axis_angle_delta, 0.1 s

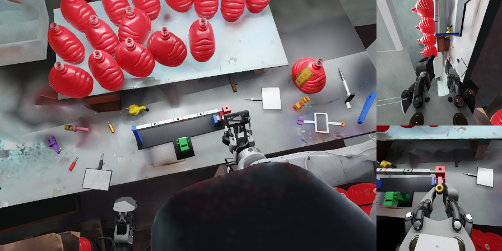R 430 -179 118, 86 1 -51, -1 -100 -3, 17. L 272 186 151, 95 -26 -17, -17 2 -98, 23. Camera 163 35 1042, 31 -8 -95, -26 -97 0

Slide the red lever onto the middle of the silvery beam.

right position: 0.5 0.4 1.3; rotation: -0.52 -0.71 0.47 2.1; gripper: 0.0
left position: 0.0 0.0 0.0; gripper: 2.4
